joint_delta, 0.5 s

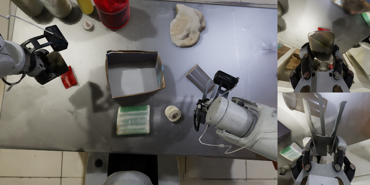R joints -131 42 116 -128 93 55 -11, 320 -271 120, 15 -13 -98, -41 -91 6, 68. L joints 121 67 -96 -99 -27 -29 -26, 433 282 203, 10 -14 -99, -80 -60 0, 59. Camera 299 2 861, 9 -2 -100, 2 -100 2

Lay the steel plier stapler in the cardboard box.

R581639427495292373710458 L500500500500500500500459
